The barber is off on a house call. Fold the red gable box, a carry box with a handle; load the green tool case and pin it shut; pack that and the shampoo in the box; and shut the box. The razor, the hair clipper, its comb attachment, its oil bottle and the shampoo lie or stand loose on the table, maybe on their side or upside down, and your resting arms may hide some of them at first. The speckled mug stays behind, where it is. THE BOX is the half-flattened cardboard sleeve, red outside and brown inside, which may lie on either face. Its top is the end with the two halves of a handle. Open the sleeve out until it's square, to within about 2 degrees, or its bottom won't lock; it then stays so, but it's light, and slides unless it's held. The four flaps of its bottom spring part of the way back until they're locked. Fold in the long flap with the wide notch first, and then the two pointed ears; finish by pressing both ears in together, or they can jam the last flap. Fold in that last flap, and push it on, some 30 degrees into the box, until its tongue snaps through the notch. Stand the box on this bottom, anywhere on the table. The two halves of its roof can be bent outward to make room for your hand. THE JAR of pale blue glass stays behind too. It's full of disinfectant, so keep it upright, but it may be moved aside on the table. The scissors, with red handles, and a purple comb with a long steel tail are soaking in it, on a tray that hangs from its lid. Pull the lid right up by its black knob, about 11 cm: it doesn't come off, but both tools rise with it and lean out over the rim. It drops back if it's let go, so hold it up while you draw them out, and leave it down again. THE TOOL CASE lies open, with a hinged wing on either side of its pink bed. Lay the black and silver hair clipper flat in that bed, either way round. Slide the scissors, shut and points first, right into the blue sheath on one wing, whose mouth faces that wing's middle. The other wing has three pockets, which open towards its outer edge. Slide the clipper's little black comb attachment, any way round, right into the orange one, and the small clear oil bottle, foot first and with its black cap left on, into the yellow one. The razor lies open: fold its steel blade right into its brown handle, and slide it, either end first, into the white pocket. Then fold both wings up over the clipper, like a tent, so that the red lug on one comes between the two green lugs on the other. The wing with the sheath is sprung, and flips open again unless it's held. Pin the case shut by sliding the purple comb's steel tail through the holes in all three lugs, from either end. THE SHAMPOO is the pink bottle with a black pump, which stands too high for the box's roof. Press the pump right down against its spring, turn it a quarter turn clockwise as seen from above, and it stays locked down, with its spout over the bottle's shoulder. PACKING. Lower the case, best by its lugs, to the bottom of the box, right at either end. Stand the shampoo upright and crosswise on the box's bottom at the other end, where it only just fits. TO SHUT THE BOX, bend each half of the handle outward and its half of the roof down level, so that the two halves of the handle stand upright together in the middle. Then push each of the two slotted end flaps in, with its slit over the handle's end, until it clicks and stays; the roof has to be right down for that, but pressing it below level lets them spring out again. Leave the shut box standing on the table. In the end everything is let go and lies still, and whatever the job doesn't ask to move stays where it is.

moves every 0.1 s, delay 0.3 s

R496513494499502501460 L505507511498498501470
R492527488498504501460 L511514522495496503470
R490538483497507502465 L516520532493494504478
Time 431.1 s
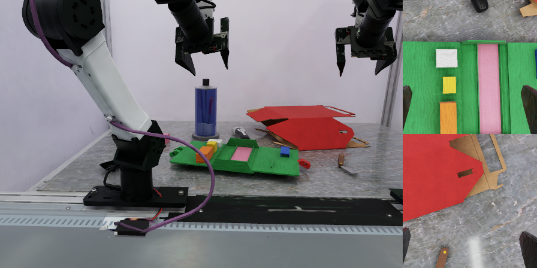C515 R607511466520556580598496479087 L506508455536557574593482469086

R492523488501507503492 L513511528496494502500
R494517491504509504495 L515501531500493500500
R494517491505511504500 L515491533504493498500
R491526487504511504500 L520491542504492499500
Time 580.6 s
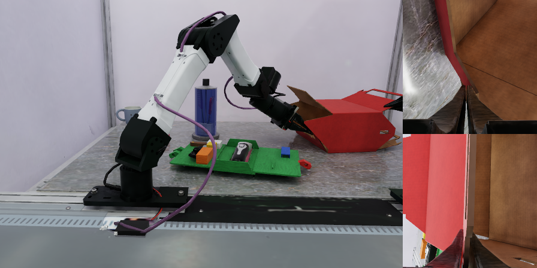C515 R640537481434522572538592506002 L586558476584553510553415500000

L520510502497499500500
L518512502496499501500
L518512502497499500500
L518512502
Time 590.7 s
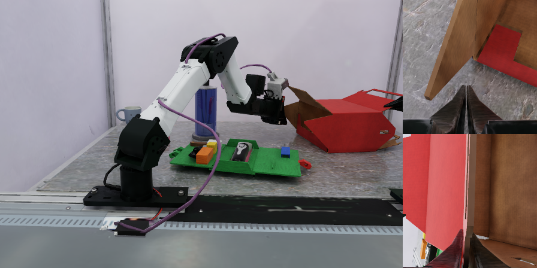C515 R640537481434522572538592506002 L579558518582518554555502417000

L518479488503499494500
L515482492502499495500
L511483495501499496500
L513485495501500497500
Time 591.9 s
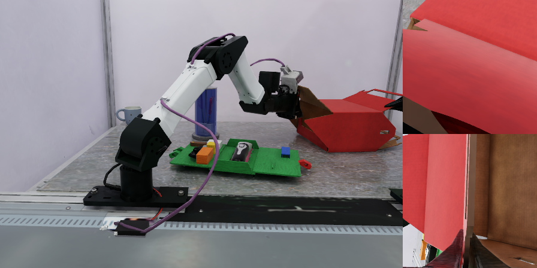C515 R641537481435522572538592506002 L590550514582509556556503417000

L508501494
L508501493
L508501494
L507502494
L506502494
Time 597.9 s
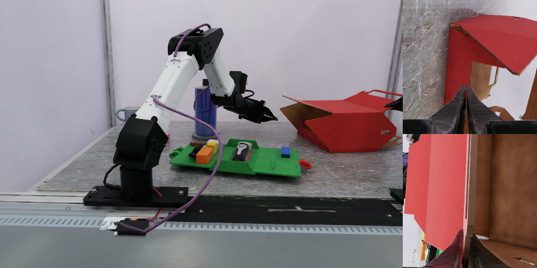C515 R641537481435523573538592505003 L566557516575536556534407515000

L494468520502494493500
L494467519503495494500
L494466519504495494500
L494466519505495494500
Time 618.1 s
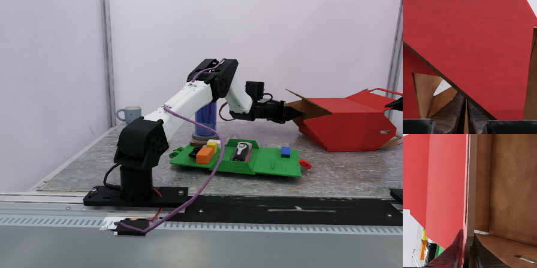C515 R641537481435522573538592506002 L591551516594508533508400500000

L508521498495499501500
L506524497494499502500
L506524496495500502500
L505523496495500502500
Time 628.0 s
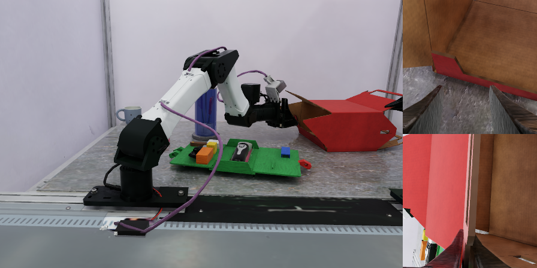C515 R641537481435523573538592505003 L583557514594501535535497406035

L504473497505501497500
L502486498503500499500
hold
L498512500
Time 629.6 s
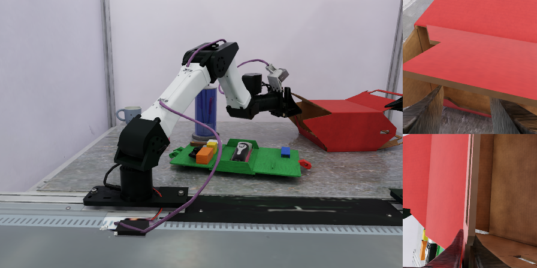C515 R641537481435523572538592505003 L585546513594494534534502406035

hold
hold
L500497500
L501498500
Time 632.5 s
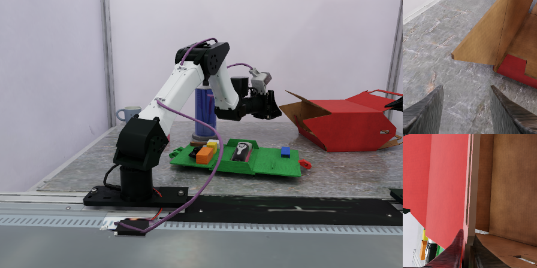C515 R641537481435523572538592505003 L570550525585498553553500415035

L499498502
hold
hold
hold
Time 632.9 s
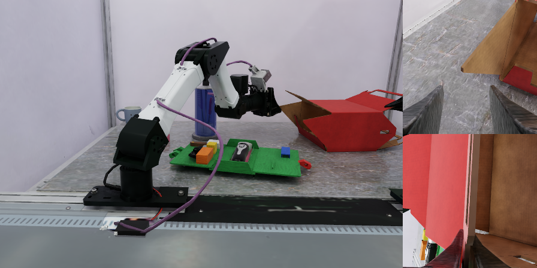C515 R641537481435523572538592505003 L570547527584496554555501416035

hold
L505499502
L511499505
L516499507
L519502506
L519506502498502501500
L520508497497503502500
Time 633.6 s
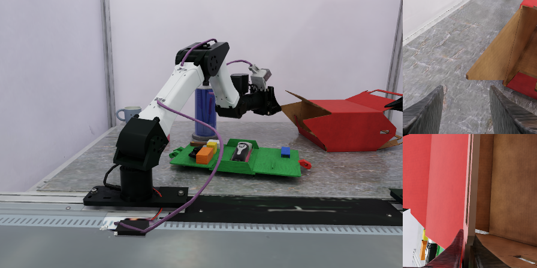C515 R641537481435523572538592505003 L571545529583493555555502417035

L520508494497503502500
L516507494498503502500
L515505494498503501500
L514505495499503501500
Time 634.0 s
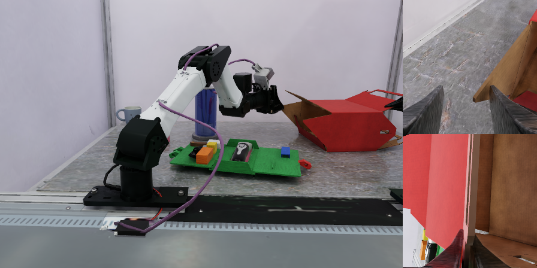C515 R641537481435523572538592505003 L574546531583493555555502417035

L515505495499503501500
L517504494499503501500
L515504493499503501500
L512504493499502501500
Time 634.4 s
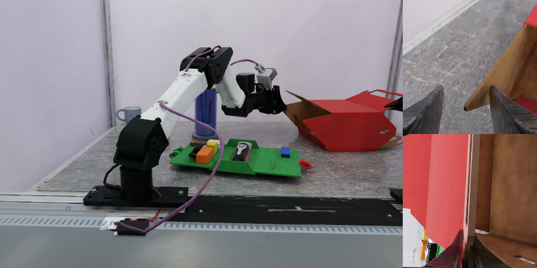C515 R641537481435523572538592505003 L576546532584494554554502416035

L509504494
L507504495
L507504495
L507504495
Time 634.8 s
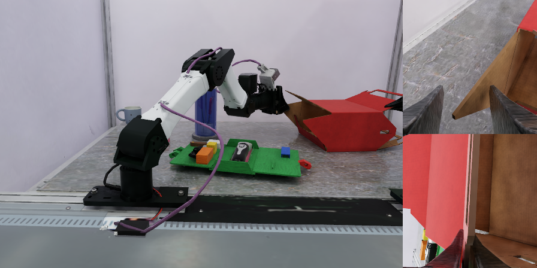C515 R641537481435523572538592505003 L579546531584494553553502415035

L507503495
L505502497
L502501499
hold
hold
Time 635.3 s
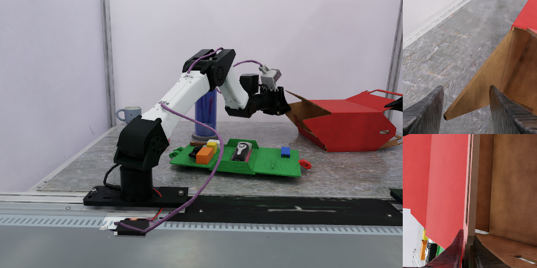C515 R641537481435523572538592505003 L580547530585495552552501415035

L498499501
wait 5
L502499496
L505499492
L503500487500501500500
L502500482
L502498483
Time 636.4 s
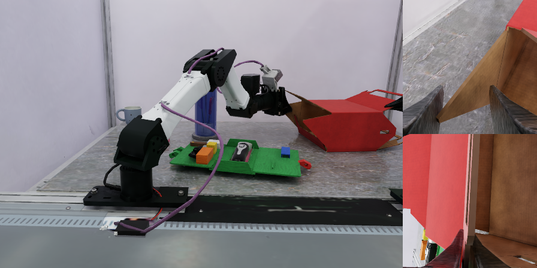C515 R641537481435523572538592505003 L581547530585495552553501415035

L503487483502504499500
L504474485505505497500
L503471484505506497500
L504469483506506497500
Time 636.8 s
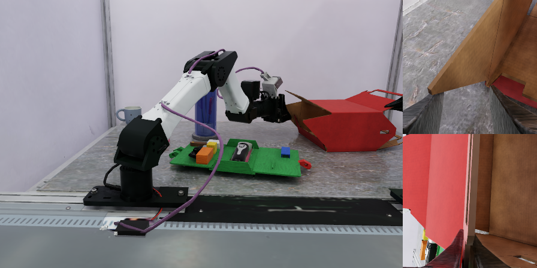C515 R641537481435523572538592505003 L580555526585501552552498415035

L505465482506507496500
L506463483507507496500
L506463484507507496500
L506465486506506496500
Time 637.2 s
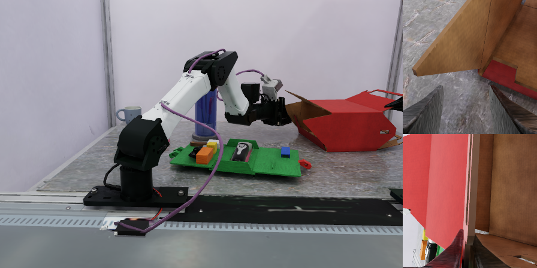C515 R641537481435523572538592505003 L580557524586502551551498414035

L505468488506505496500
L505469490506504496500
L505470490505504496500
L504470491505503497500
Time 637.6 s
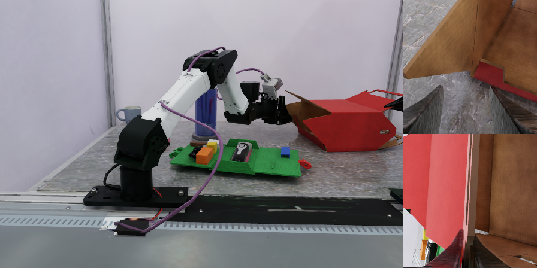C515 R641537481435523572538592505003 L580555522588501548548498412035

L504471491505503497500
L504472492505503497500
L504476495504502497500
L503488497502501498500
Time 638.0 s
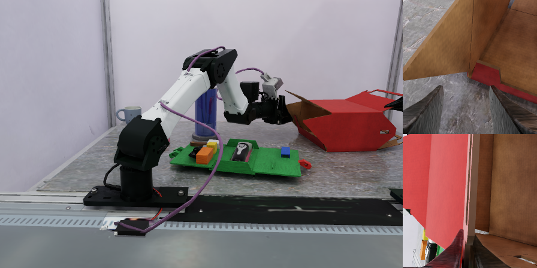C515 R641537481435523572538592505003 L580554521588500547547499412035

hold
L499511500
L498512501497500502500
L499511501
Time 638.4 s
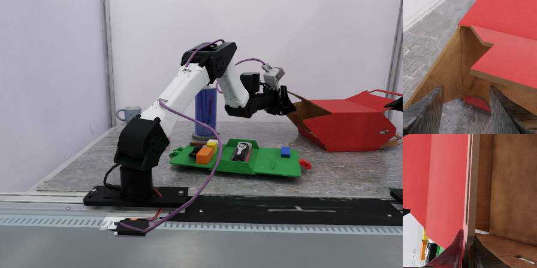C515 R641537481435523572538592505003 L582544520589493545545502411035

L499510501
L499510501
L499509501
L499509501
L499508501
L499507501
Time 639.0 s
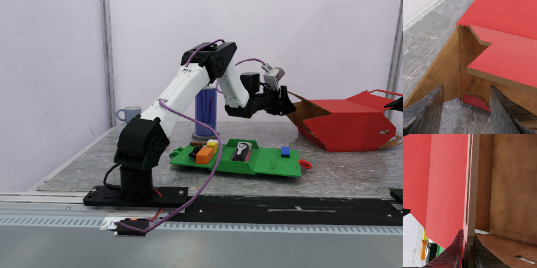C515 R641537481435523572538592505003 L582545520589494544545502411035

L499505501
L499505501
L499504501
L499504501
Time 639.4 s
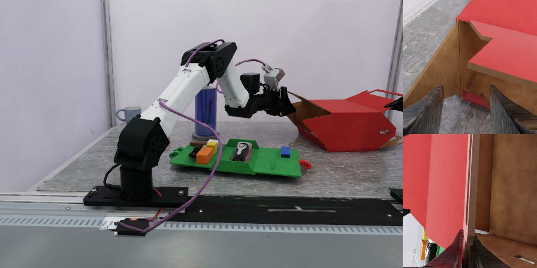C515 R641537481435523572538592505003 L581546520589495544545501410035

L500504501
L500503501
L500503500
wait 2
L500498500
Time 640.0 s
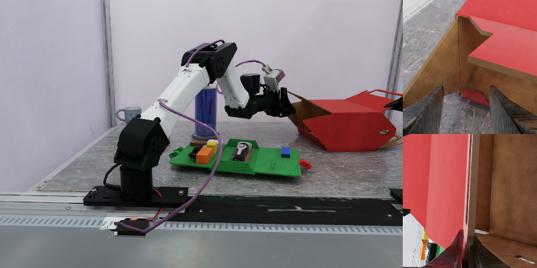C515 R641537481435523572538592505003 L581548519590496544544501410035

L500498501
L490498498501499499500
L480498495501498499500
L471499495501496499500
L464490499502493499500
L468470513506492496500
L476454523509491495500
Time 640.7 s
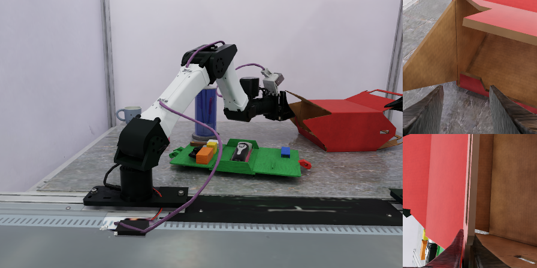C515 R641537481435523572538592505003 L578556517589501545545498411035

L487449532511492494500
L495453537510493495500
L506456533509496495500
L512473525505498497500
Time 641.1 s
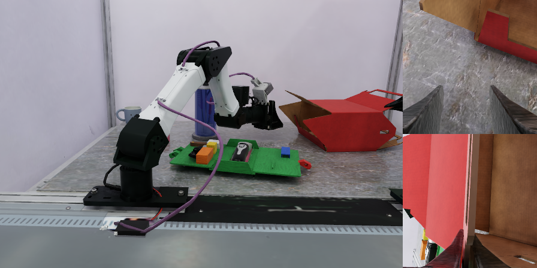C515 R641537481435523572538592505003 L569559520586503550550497414035

L515498514500500500500
L518512508496502502500
L518512505496502502500
L520503502498503501500
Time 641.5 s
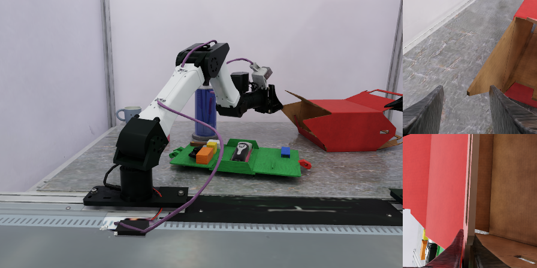C515 R641537481435523572538592505003 L573545529585492551552503415035

L521497498499504500500
L516494498500503500500
L514496498
L513497498500503500500
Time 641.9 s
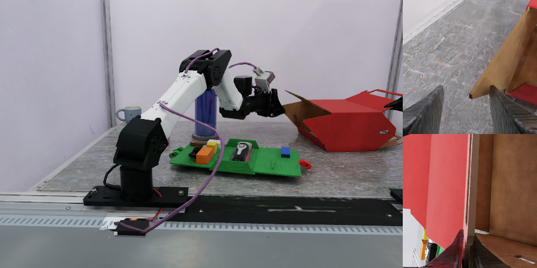C515 R641537481435523572538592505003 L576549531586495551551501414035

L514497499
L515497498500503500500
L515497497500503500500
L512496497
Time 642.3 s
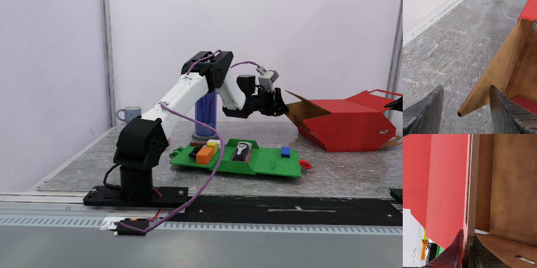C515 R641537481435523572538592505003 L579548531587495549549501413035

L509496497
L506497498
L505496498
L505496498
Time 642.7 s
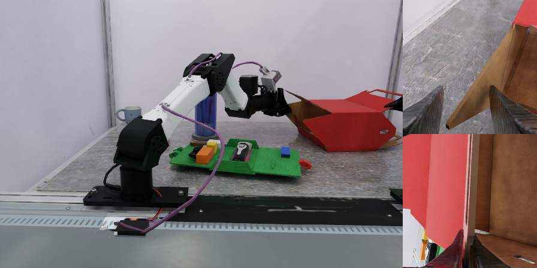C515 R641537481435523572538592505003 L581549531588495547547501412035

L505496498
L505496498
L505496499
L503498499
hold
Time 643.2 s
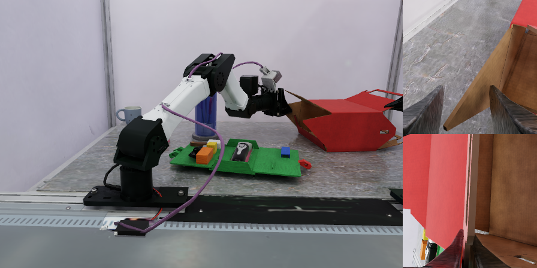C515 R641537481435523572538592505003 L582548531588495547547501412035

L500502500
hold
hold
hold
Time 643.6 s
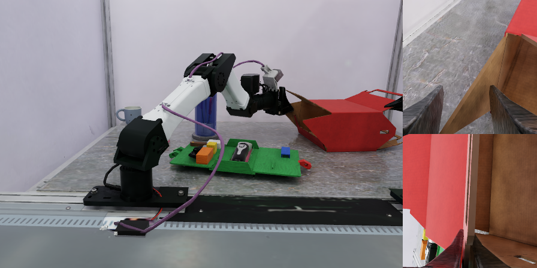C515 R641537481435523572538592506003 L583547531588495546546502411035

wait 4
L499499498
L500499496
L500500494
L499500492
L499500490
L499496490
L499488493
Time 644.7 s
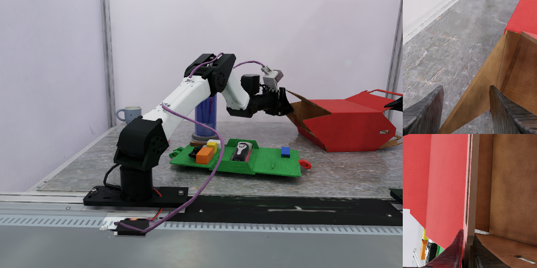C515 R641537481435523572538592506003 L583548530589496546546501411035

L499481496503500498500
L499478497504499497500
L498477498504499497500
L498477498504499497500
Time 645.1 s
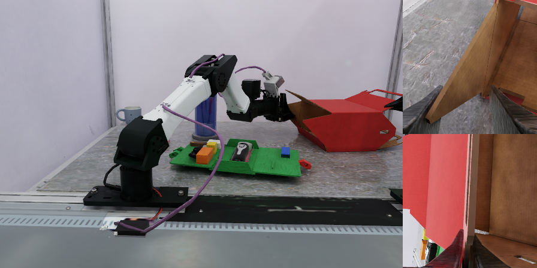C515 R641537481435523572538592506003 L583554528589499546546499411035

L498477498504499497500
L499477499504499498500
L500475500504500497500
L501477501504500498500
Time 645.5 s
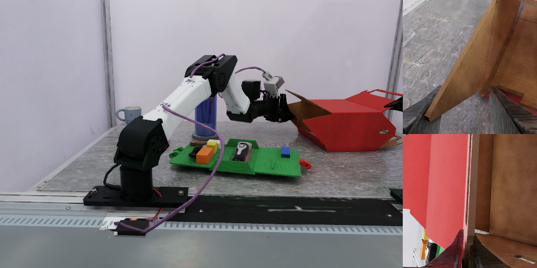C515 R641537481435523572538592506003 L583555527589499546546499411035

L501486501503500498500
L500498500
L499508500
L499511501
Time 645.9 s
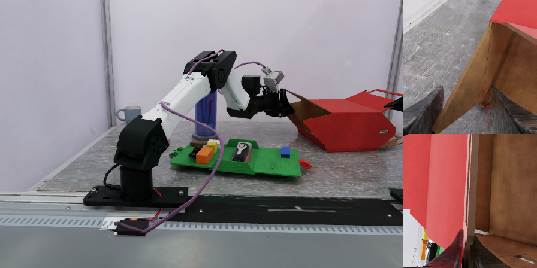C515 R641537481435523572538592506003 L583546527589494546546502411035

L499511500
L499511500
L499510500
L499510500
L499510500
L499510500
L499510500
L499509500
L499508500
L500508501
L500507501
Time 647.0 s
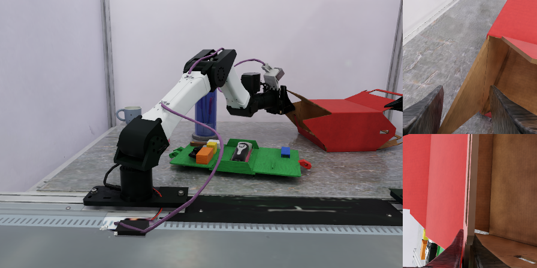C515 R641537481435523572538592506003 L583546527589494546546502411035

L500507501
L500506501
L500502501
hold
L500497501
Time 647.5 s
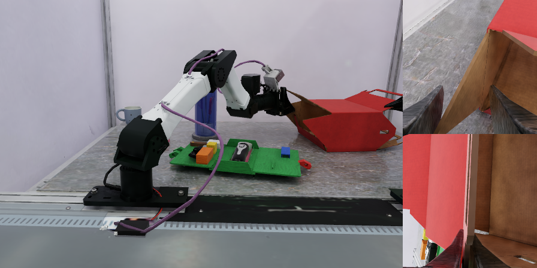C515 R641537481435523572538592506003 L583547527589495546546501411035

L500497501
L502497499
L505498498
L504498494
L503498491500501500500
L502498491
L502497488500503500500
L503496485500504501500
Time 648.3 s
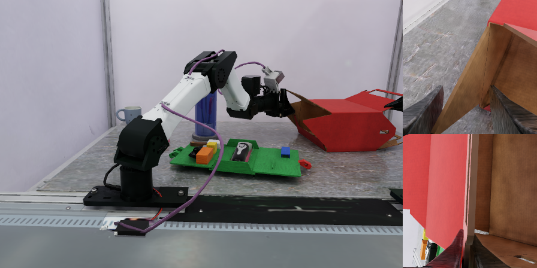C515 R641537481435523572538592506003 L583549527588495546546501411035

L503494485500505500500
L504488484501505500500
L506480484503506499500
L506477484504506498500
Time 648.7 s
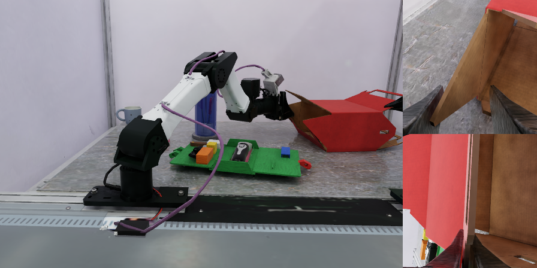C515 R641537481435523572538592505003 L582553525589498546546499411035

L507472487505505497500
L507467490506504497500
L506463493507503496500
L505463495507503496500
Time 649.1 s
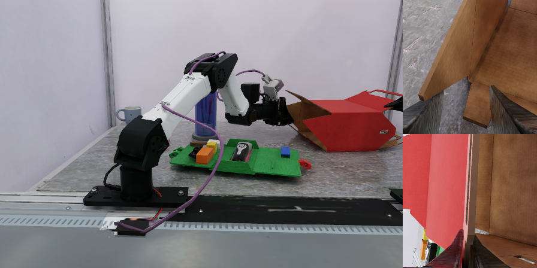C515 R641537481435523572538592505003 L582558522590501544544497410035

L504463495507503496500
L504463495507503496500
L504464496507502496500
L503470497506502497500
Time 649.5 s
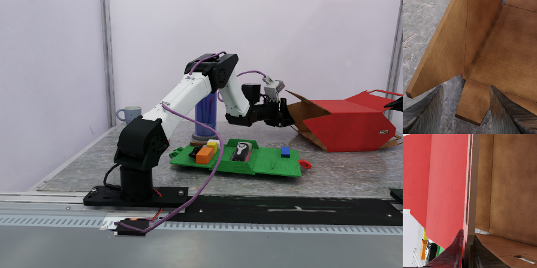C515 R641537481435523572538592505003 L582557522590501543543497410036

L504477498505502497500
L504481499505502497500
R500501498497501502499 L503484499504501498500
R499502498497501502499 L503486499504501498500
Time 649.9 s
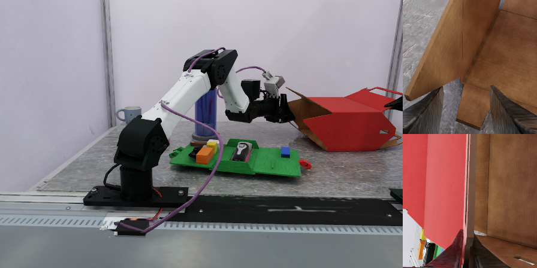C515 R641537481435522572539592508002 L582553521591499543542498409036

R499502498497501502499 L503487499503501498500
R499502497496501503499 L503490499503501498500
R498502496495501503499 L502494500
R497503496494501504499 L502498500
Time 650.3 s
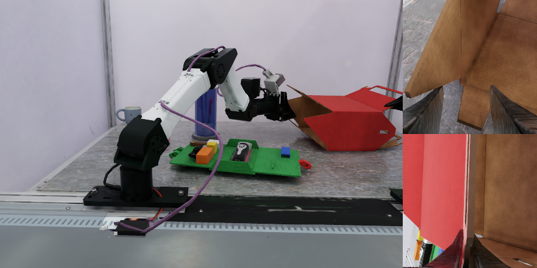C515 R642536482435521573541591510002 L583550521591498542542499409036

R497503496494500504499
R497503496494500504499
R497503496494500504499
R497503496494501504499
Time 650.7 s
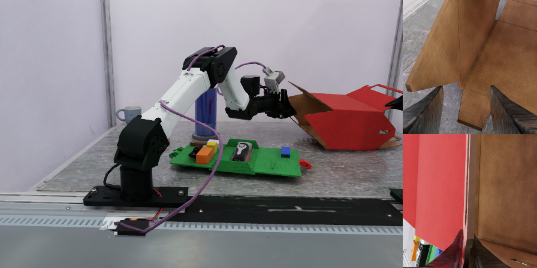C515 R642536482435521573542590511002 L583549521591496541541501409036

R497503496494501505499 L501502500
R496503496494501505499 L501502500
R496503495494501505499 L501502500
R497503496494501505499 L501502500
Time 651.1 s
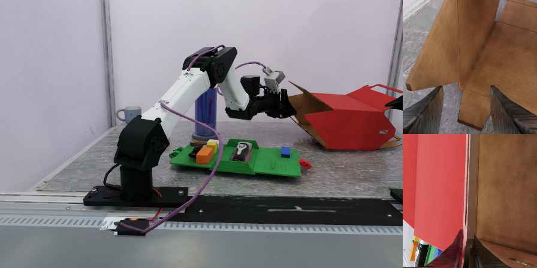C515 R642536482435522573542590511002 L583548521591495541541501409036

R497503495494501505499
R496503495494501505499
R496503495494501505499 L495502500
R496503495494501505499 L490503499499498500500
R496504495494501505499 L485503498499497500500
R496504495494501505499 L480504497499496501500
R496503495494501505499 L476506498499496501500
R496503495494501505499 L472510500498495501500
R497503495494501505499 L469517502496494502500
R499503495494501505499 L466529503493493504500
R500503495494502505499 L464536498490492505500
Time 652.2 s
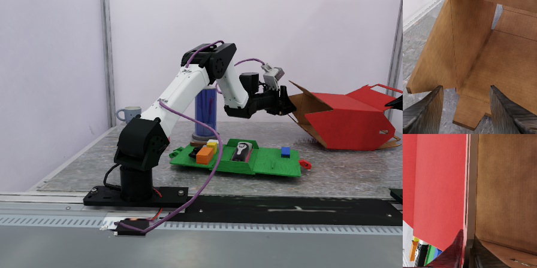C515 R641536482435522573542590511002 L582542519591490541541505409036

R500503495494502504499 L460537495488492506500
R500503495494502504499 L462535497489492505500
R500503495494502504499 L465530500484492502500
R500503495495501504499 L466529502478492498500
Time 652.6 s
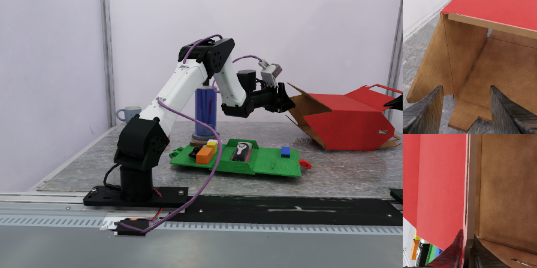C515 R641536482435522572542590511002 L578542515591490541541504409036

R500503495495501504499 L470533503478493499500
R500503496495501504499 L470536505475493498464
R500503496495502504499 L472537506472493496464
R501503496495502504499 L472538504469494495477
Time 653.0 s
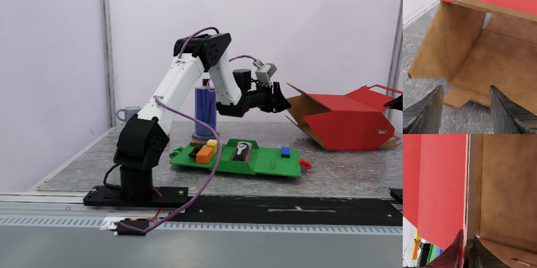C515 R641536482434522572541591510002 L574541512590491542542496409036

R501503497495502504499 L472538504467495494500
R501502496495502504499 L472537504466495493500
R501502496495502504499 L473537503465496493500
R501502496495502504499 L474538502464496493500
